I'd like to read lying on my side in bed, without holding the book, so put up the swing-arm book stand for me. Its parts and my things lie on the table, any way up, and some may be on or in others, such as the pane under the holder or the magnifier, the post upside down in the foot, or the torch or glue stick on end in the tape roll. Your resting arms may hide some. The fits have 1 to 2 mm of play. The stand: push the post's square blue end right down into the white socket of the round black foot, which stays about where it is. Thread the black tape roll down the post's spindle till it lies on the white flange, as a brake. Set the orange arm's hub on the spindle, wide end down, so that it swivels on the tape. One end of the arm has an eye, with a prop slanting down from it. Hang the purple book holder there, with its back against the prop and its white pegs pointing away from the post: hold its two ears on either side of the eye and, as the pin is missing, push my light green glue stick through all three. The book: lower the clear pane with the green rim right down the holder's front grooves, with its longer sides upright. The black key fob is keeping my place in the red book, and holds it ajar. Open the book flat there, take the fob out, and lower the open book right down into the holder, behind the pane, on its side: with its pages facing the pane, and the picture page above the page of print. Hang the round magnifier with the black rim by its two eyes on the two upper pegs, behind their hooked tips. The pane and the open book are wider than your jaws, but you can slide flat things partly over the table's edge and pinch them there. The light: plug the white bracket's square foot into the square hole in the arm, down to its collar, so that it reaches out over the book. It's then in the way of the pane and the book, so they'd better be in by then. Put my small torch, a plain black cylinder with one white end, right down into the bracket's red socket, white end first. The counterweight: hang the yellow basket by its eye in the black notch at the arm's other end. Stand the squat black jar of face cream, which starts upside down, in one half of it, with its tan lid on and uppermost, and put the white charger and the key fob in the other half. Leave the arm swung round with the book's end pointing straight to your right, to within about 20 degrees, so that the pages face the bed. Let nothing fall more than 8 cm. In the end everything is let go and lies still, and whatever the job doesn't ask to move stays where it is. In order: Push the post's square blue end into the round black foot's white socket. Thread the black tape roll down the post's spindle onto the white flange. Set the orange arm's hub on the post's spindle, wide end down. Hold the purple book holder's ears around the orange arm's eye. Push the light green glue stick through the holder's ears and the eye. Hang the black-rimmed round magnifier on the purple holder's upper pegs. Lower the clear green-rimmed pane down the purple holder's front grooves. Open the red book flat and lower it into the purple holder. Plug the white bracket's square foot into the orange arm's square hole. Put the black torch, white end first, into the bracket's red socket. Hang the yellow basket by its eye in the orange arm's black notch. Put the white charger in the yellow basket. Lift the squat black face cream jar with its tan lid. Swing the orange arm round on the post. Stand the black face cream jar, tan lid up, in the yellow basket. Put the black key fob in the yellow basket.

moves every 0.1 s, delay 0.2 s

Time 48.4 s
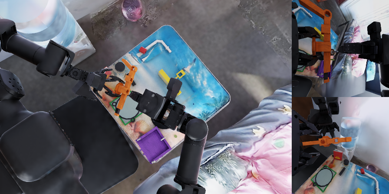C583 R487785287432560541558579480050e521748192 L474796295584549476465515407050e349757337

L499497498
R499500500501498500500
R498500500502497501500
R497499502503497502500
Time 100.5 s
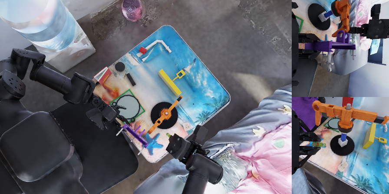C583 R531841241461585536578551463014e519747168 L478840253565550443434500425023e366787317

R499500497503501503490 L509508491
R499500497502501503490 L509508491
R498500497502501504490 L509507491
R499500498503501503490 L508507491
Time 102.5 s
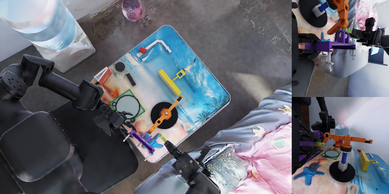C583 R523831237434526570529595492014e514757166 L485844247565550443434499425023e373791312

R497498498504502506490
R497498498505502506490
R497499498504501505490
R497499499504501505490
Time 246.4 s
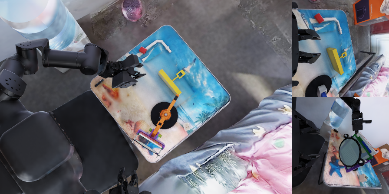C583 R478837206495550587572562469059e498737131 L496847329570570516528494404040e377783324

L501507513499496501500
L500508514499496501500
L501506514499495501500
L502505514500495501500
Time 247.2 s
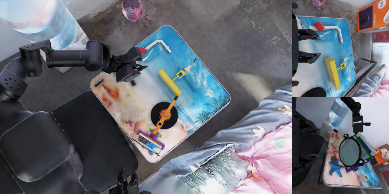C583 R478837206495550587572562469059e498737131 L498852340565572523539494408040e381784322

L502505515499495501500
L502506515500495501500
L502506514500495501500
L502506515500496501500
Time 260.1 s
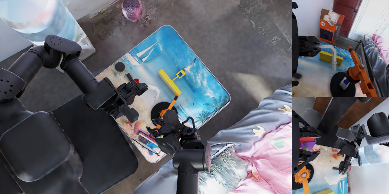C583 R505803259429566524558534574038e522737168 L499820301577550541476581446012e406772329

R505503512499495497500 L499495492505505500490e511487506
R505503514499494497500 L500495491506506500490
R506504514499493496500 L499495490506506500490
R506503514499493496500 L499495490506505500490
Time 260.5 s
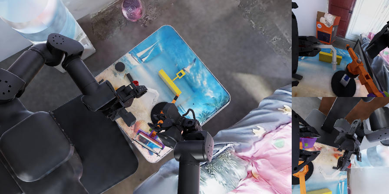C583 R506804262430569519554534577038e523737175 L499818299579548539473584452012e408770329

R504502510499496497500 L500496493504504499490
R504503510499496497500 L500497493503504499490e511486505
R505504512498495496500 L498497493505505500490e514484505
R504504514499495496500 L500496494506505500490
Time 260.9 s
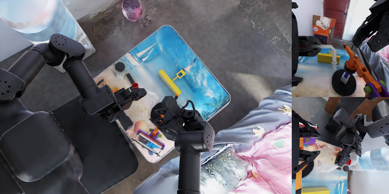C583 R508806267432572512549533581038e524738183 L498817295581545537471586458012e411769329

R504504513499495496500 L499497493505505500490
R504504510499495497500 L499497493505504500490
R504503510499496497500 L500497494505504500490e511490500
R503502507499497498500 L500498495503503500490e511488501
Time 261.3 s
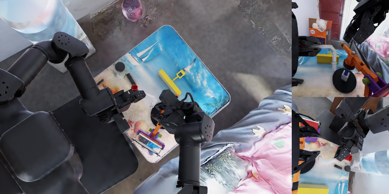C583 R509808272435576505544532584038e524738191 L497816292584542535468589468012e415764330

R502502507499497498500 L501498498503502500490
R503503507499498497500 L500498497503502500490
R502503507499498497500 L500498496503503500490
R502502506499498497500 L500498497503503500490e508491500
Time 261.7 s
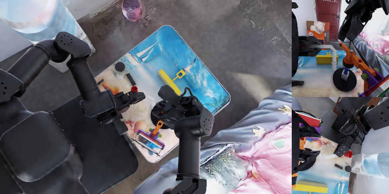C583 R510809275438578502542531585038e523739196 L497815291585541534467590472012e418762330

R502502505500498498500 L500498497503502500490e509491500
R502502505500498498500e498504507 L501498498
R502502504 L501499498502502500490
R500502505499498499500 L500499498502502500490
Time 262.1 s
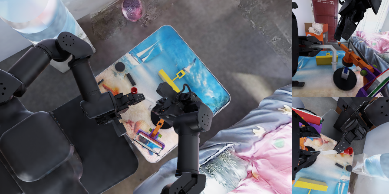C583 R511809276440580500541530586038e523739198 L497815289585541533466591475012e419761330

R501503504 L500499498502502500490
R501503505500498498500 L500499497502502500490
R502502504 L500498497e507492499
R501502504499498498500 L501498497502502500490e508491499
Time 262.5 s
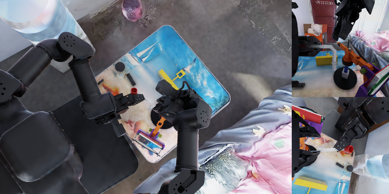C583 R511810278442581498539530587038e522740201 L496815289586540532465591478012e420760330

R502502504 L502498499503502499490
R501501505500498498500 L500499499503502500490
R502501504 L500499498
R501501504500499499500 L501499498
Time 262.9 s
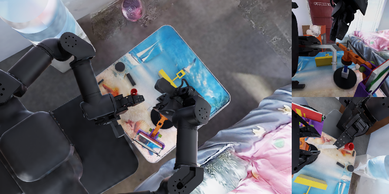C583 R512811280444582496538530587038e522740204 L496814288587539531465592482012e422758329

R501501502 L501499499
Le504495500
Le504495500
L502499501
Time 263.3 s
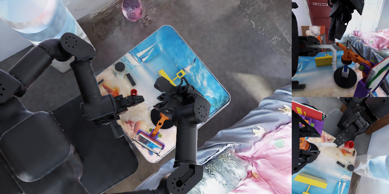C583 R512811281444583496537530588038e522740205 L496814287587540531465592482012e423758329

hold
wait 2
R496508498499500499500
R492515497
R490515497
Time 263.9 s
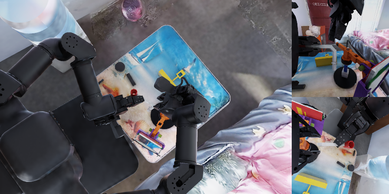C583 R512812281445583495538530588038e522740205 L496814287587539531465592482012e423757329

R490513497
R492511498
R492510498
R495507499
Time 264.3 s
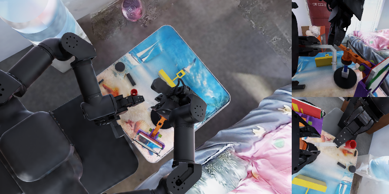C583 R509817280445584495538530588038e521742205 L496814287587539531465592482012e423757329

R495506499
R495507499
R495508499
R494508499
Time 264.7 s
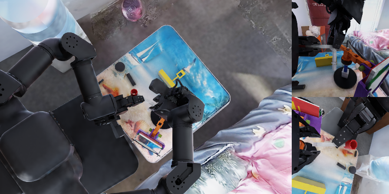C583 R507819280445584495538530588038e521743205 L496814287587539531465592482012e423757329

R495506499
R497504499
R498502499
R499501499500499500462
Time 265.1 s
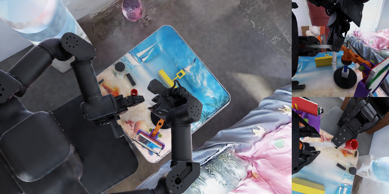C583 R506821280445583495538530588038e521744205 L496814287587539531465592482012e423757329

R499501499500499500462
R499501500500500500474
R499501500499500501489
R499501500499500501489
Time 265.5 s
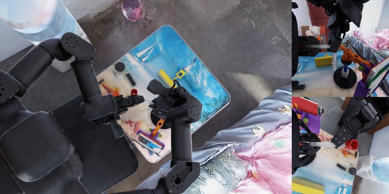C583 R506822280445584494537530588012e520744205 L496814287587539531465592482012e423757329

R499501499500500500489
hold
hold
hold
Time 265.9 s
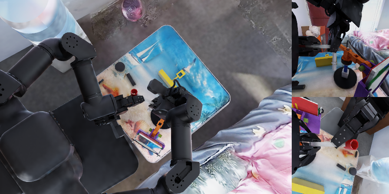C583 R506822280445584494537530588012e520744205 L496814287587539531465592483012e423757329

hold
L500500500501501500519
L500500500501500500519
L500499500500500500516
L499500499499500500505
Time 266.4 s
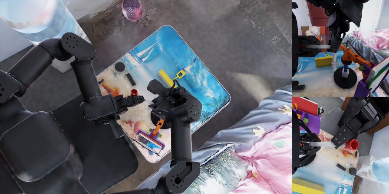C583 R506822280445584494537530588012e520744205 L496814288587539531465592484025e423757329

hold
hold
hold
hold
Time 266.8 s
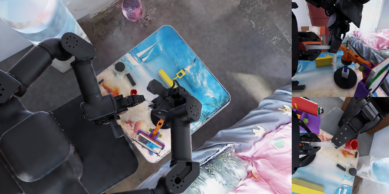C583 R505822280445584494537530588012e520744205 L496813287587539531465592483029e423757329

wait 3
L495498498
L490496496
L487496494
L487495494
L492497496
L492497496e492512498
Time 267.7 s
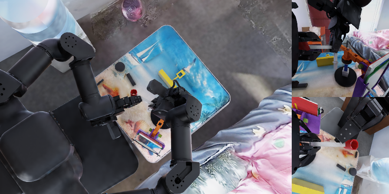C583 R505822280445584494537530588012e520744205 L492812286587538531465592483029e421760329

L489495496e486517498
L487496495498502500500
L493497497
L498499498
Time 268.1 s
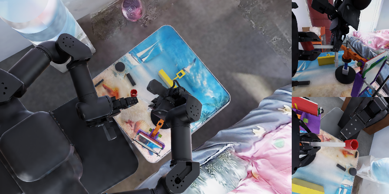C583 R506822280445584494537530588012e520744205 L488810284587539529465592483029e418764329

hold
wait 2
R502483513503495501490
R505467526506489501490
R506461531509486499490
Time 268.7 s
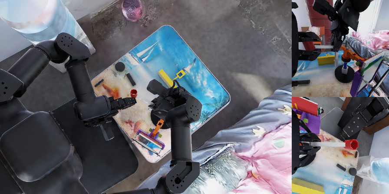C583 R506820280444583493534531589012e520743207 L487810284588539529465592483029e416764329

R505465525510485498490
R503473514510485498490
R501478508510485498490
R500483500509485497490
